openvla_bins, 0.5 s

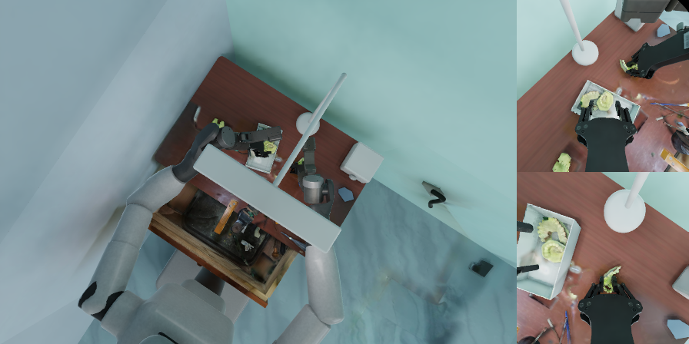R 158 -29 1184, -2 -33 95, 100 -4 0, 19. L 32 -99 1133, 56 -1 83, 14 99 -8, 53. Camera 1199, 0 -6 -100

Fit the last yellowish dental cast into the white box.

127 127 108 128 128 128 30 94 88 125 123 106 118 182
